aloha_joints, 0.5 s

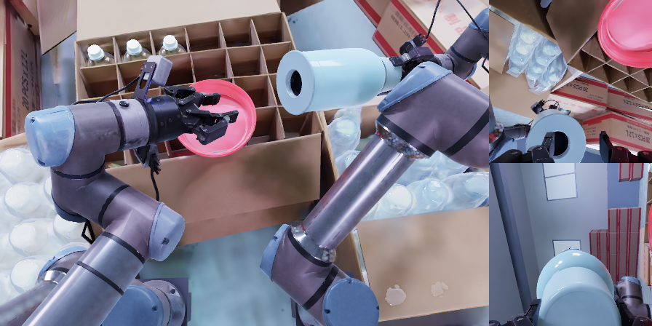R joints 47 -38 58 2 -62 80, 501 -335 644, -30 90 33, -10 31 -95, 80. L joints 59 -121 136 -161 -115 4, 368 25 735, 44 -75 -49, 80 58 -18, 53. Camera 36 -1 1291, 36 -2 -93, -3 -100 1
[1.038, -2.116, 2.367, -2.811, -2.011, 0.075, 0.60, 0.819, -0.669, 1.010, 0.033, -1.088, 1.404, 0.91]

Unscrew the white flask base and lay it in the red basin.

[0.990, -1.985, 2.294, -2.961, -2.185, 0.311, 0.63, 0.826, -0.659, 1.036, 0.059, -1.092, 1.372, 0.60]
